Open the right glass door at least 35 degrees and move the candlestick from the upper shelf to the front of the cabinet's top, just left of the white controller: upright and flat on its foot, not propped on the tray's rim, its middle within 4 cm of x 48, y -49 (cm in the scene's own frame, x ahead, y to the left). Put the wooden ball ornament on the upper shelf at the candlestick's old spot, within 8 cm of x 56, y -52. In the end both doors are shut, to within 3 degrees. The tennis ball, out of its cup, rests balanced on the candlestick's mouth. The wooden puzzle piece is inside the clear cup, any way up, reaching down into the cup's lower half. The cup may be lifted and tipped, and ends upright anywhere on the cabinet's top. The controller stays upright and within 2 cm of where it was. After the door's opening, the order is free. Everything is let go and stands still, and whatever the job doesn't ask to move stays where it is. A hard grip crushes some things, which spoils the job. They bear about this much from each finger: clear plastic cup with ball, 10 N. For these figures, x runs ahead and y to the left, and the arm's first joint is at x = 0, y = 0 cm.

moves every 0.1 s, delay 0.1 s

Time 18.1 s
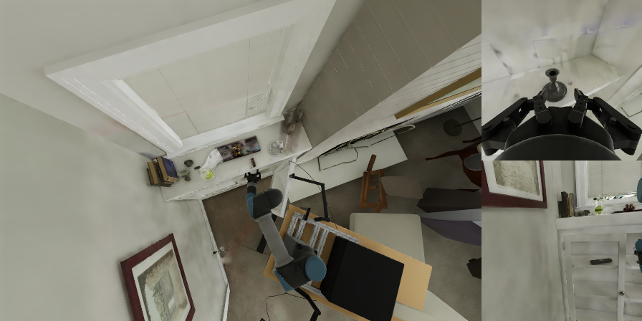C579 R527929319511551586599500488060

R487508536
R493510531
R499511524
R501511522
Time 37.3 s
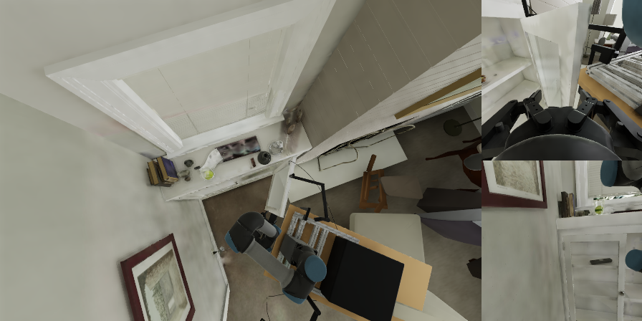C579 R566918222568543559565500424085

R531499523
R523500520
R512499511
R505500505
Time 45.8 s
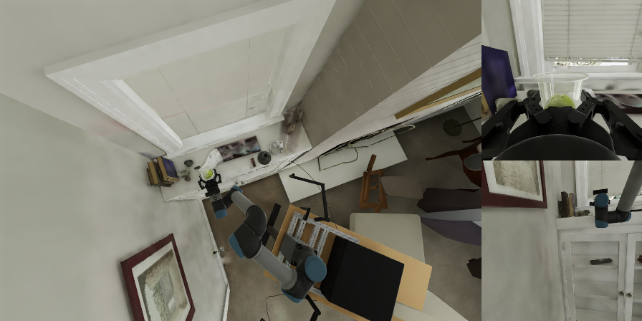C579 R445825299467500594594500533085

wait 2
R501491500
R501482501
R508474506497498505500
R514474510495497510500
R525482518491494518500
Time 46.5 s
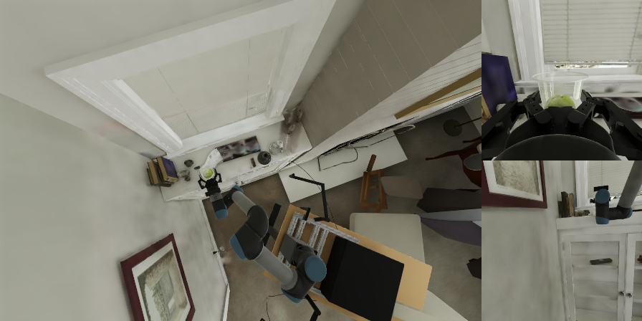C579 R447819300466501594594504534085

R531491522489493523500
R537498526486491527500
R537498526486491527500
R536498526487491527500
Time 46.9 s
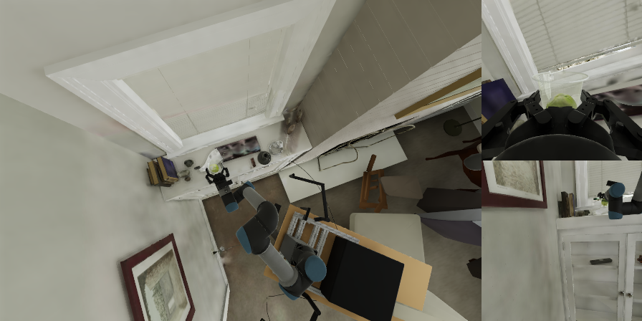C579 R458816308457503590585535540085

R536498525487492527500
R531500523486492526500
R526503521486493525500
R516506516485493523500
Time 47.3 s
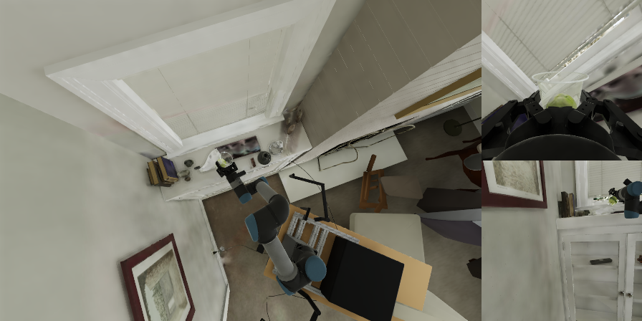C579 R471816317446502584563568538085

R510510513484494522500
R505513511483494521500
R504515512483495522500
R504515511483495522500
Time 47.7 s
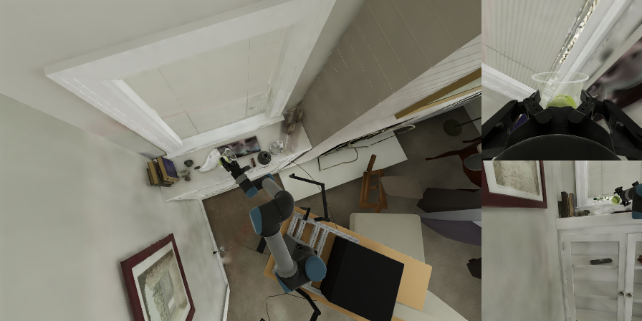C579 R474818322440502580538589527085

R503516511483494522500
R502514508486495518500
R502512507488497514500
R501509503491499511500
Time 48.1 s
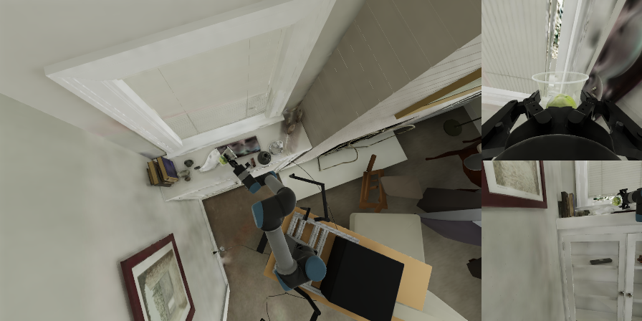C579 R476822325434500575512599510085

R501509502491500510500
R500507500493500508500
R500506500494500506500
R499505500495500504500
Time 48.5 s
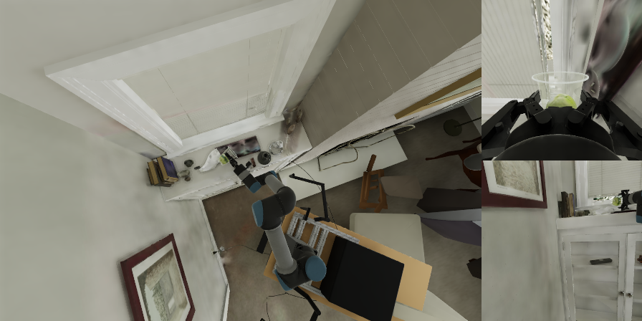C579 R476823326434500575500600501085

R500505500496500504500
R500505500496500504500
R499503500496500504500
R499503500497500502500
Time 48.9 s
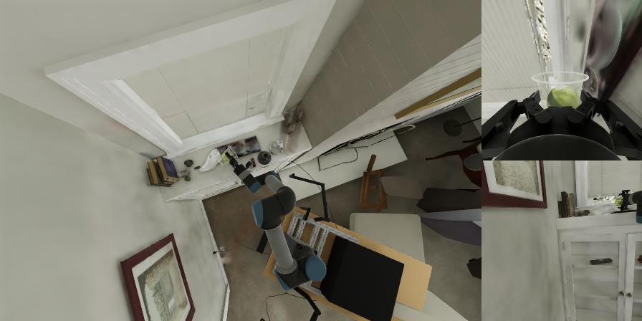C579 R476823326434500575495600496085

R499503500
R499502499
hold
hold
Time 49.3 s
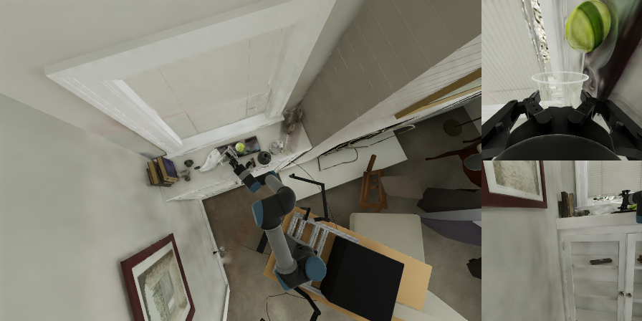C579 R476824326434500575494600494085

hold
hold
hold
hold
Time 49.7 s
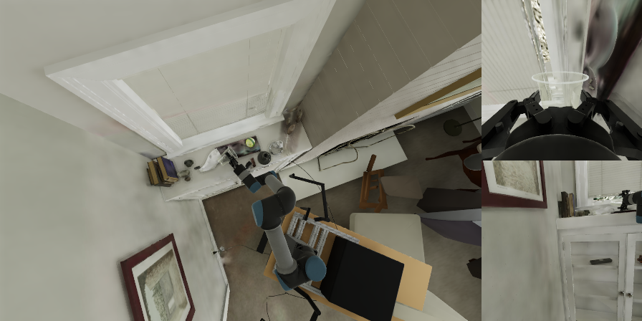C579 R476824326434500575494600494085

hold
hold
R500498499504500496500
R500495498508501491500
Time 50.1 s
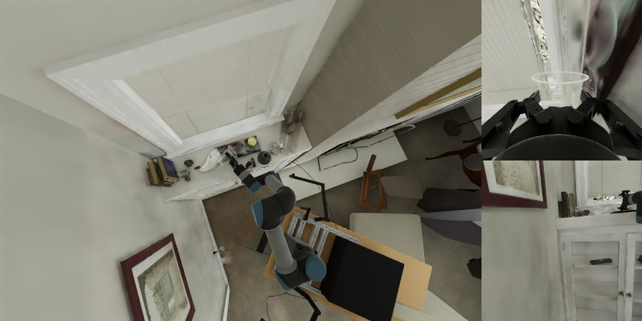C579 R476824326434500575494600494085

R500489496515503482500
R500484494520504476500
R499483490523505472500
R497485488522505471500
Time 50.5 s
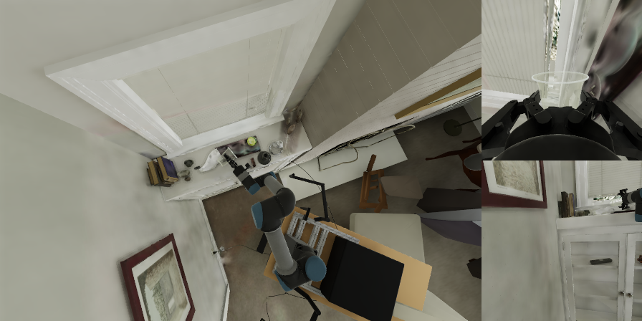C579 R476821324437501578517598513085

R495491484521507470500
R494494482520508469500
R494498479519509469500
R494497479519510469500
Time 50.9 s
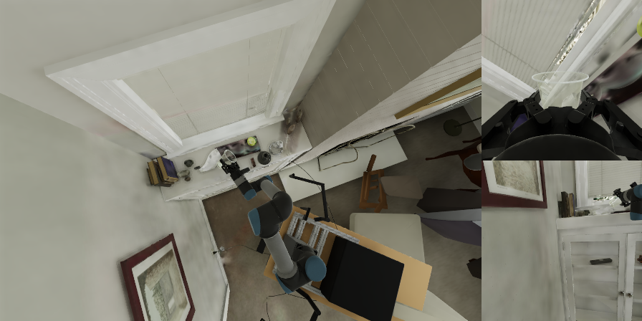C579 R474820319445503583554578533085

R494497479519510468500
R493496480520510468500
R496503480518509468500
R498508481517509469500
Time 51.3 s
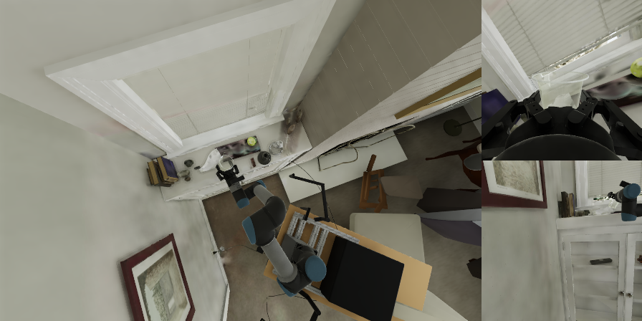C579 R471820311457502590583540538085

R501516484513508472500
R503520487511507475500
R503522493506504485500
R502521497503502493500
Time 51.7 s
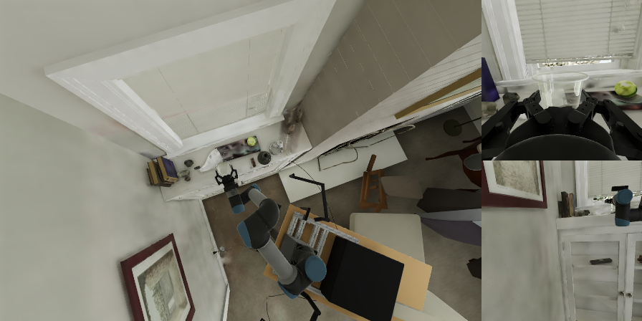C579 R472825306466500594594504533085

R500519500
R500519500
R500512500
R500505500
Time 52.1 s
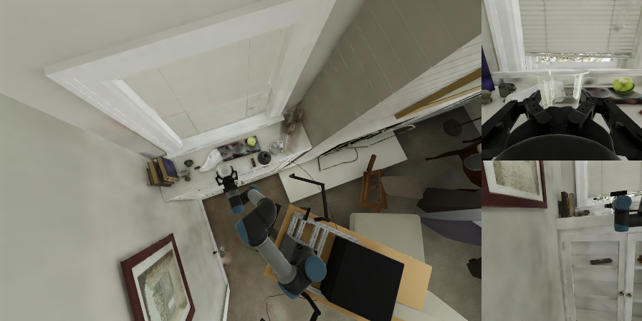C579 R472832305468500595595500532085

hold
hold
R503499492
R506498483
R513497464
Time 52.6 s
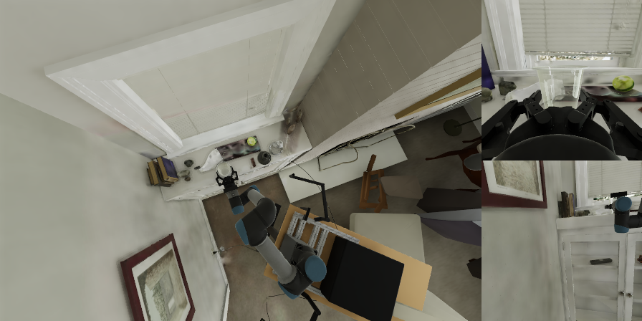C579 R472833304468500595595500532085

R517494450
R533493461494500498500
R545493481489500496500
R559493506483500494460
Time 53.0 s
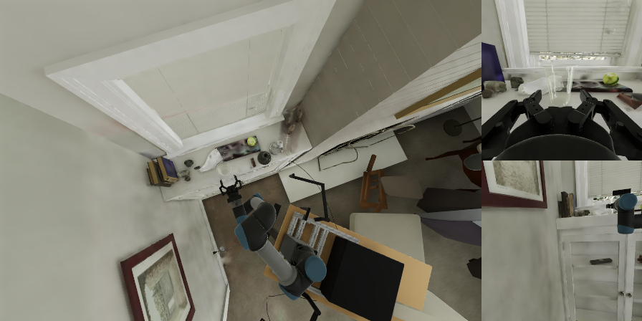C579 R481833290467505594595500533085

R564494516481500494460
R569496522480501494460
R570498521481502494469
R567500518483502494482
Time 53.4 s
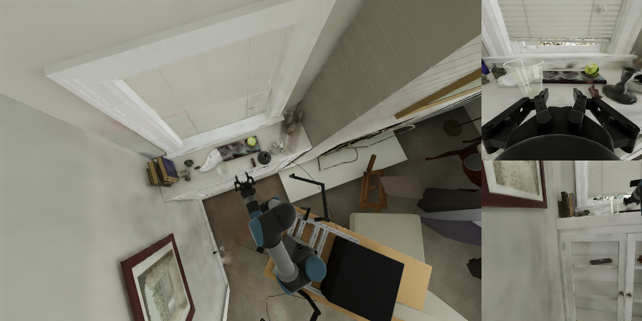C579 R504832295469530590595500532050

R565500517484502495494
R548499512488501496500
R535498509491501497500
R515498504496501499500
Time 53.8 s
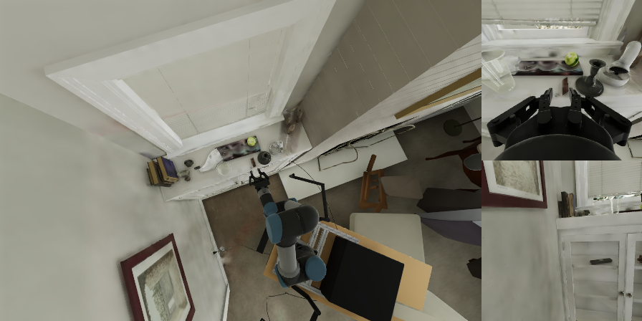C579 R525833300473548583595500530038

R508498502
R501498500
R501498500
hold
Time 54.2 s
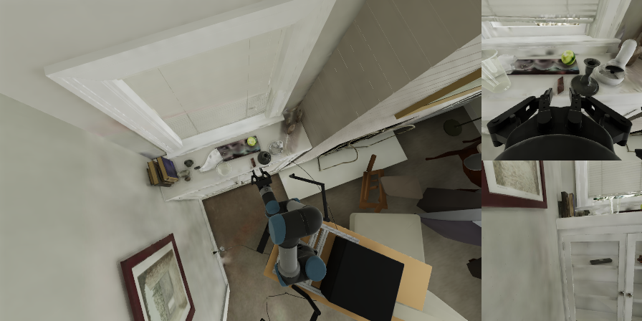C579 R527833301474551582596500529038

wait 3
R498505505
R495510511
R492516520
R491517524
R491517523
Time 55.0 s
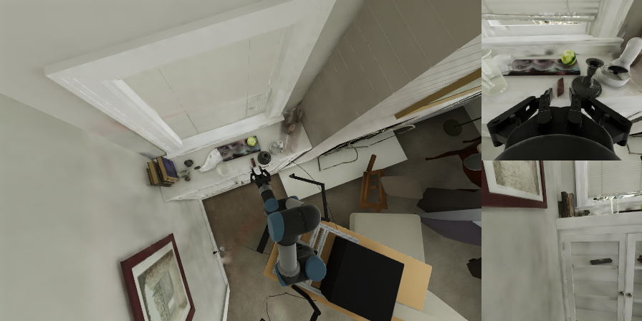C579 R526836305474550583596500529038

R493515520
R495510511
R498506505
R499503499
